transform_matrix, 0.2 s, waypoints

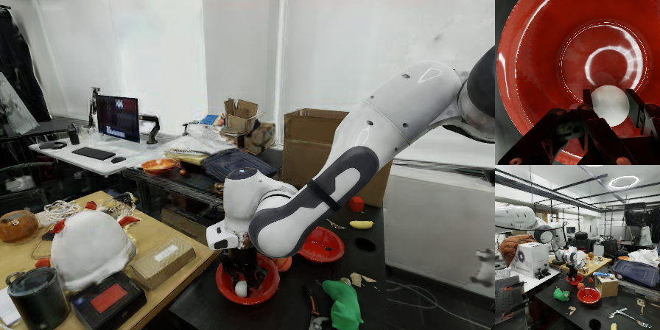R 669 223 26, 0 0 -100, -96 -29 0, 39. Camera 333 520 563, 69 -63 -36, -67 -74 1
matrix: 0.287 -0.958 0.000 0.669 -0.958 -0.287 -0.003 0.223 0.003 0.001 -1.000 0.026; gripper: 0.039

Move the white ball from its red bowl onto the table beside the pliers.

matrix: 0.287 -0.958 -0.002 0.668 -0.958 -0.287 -0.006 0.222 0.005 0.004 -1.000 0.027
